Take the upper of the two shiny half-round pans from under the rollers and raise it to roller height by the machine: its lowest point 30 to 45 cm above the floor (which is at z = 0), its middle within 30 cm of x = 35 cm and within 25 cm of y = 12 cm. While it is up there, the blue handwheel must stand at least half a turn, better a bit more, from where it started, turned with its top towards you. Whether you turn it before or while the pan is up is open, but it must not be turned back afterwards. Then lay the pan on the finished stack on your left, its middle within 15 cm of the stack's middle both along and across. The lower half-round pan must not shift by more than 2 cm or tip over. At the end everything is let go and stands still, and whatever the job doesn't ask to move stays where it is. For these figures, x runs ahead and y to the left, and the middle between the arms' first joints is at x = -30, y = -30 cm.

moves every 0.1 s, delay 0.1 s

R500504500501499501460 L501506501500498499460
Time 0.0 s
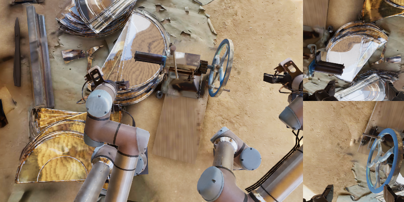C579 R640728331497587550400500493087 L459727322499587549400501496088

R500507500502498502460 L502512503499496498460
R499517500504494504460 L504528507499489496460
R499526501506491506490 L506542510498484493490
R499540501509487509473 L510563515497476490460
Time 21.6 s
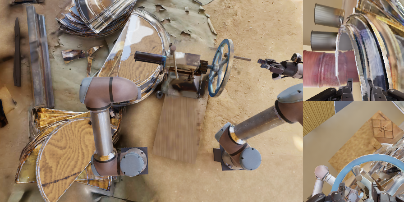C579 R647765359402498520513569571050 L399867286439529426511595528028

L519508521503500498500
L525502529
L530499535
L532491538500500500517
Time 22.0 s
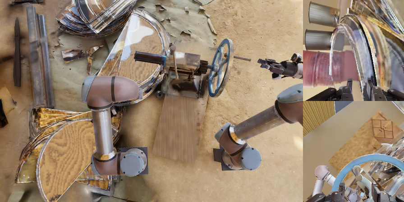C579 R647765359402498520513569571050 L403870291440533427513594532028

L533484539500500500517
L531475536499500500517
L529467533500500500517
L523467526500500500505
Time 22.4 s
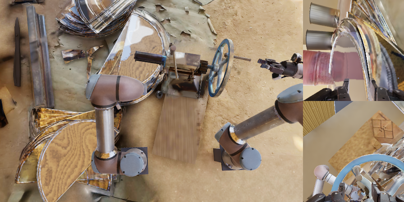C579 R647765359402498520513569571050 L410867300440533427513594531043

L517470520
L511478513
L507486508
L504491504
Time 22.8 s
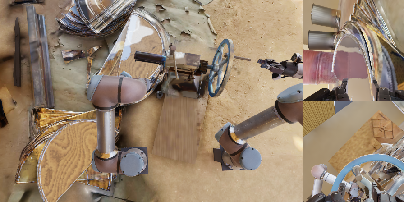C579 R647765359402498520513569571050 L415861305440533427513594532045

L502495502
L501497501
L501497501
L500498501
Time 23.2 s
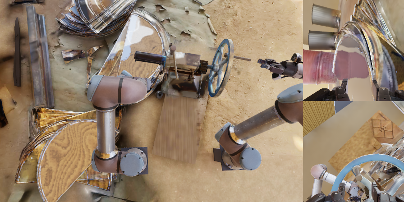C579 R647765359402498520513569571050 L416859306440533427513594532045

hold
hold
hold
hold
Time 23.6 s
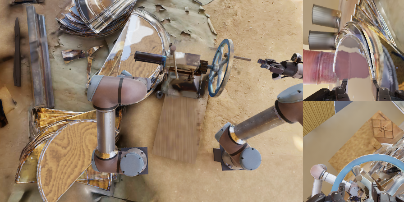C579 R647765359402498520513569571050 L416859306440533427513594532045

hold
hold
hold
hold
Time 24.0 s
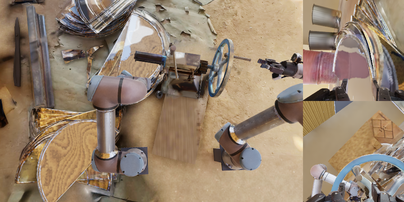C579 R647765359402498520513569571050 L416859306440533427513594532045

hold
hold
hold
hold
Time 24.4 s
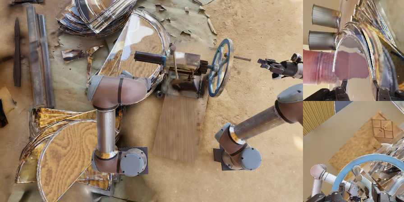C579 R647765359402498520513569571050 L416859306440533427513594532045

hold
hold
hold
hold
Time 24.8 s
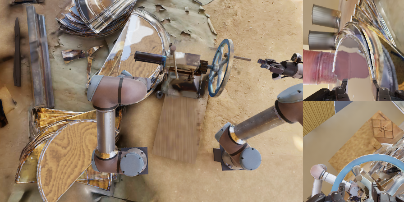C579 R647765359402498520513569571050 L416859306440533427513594532045

done
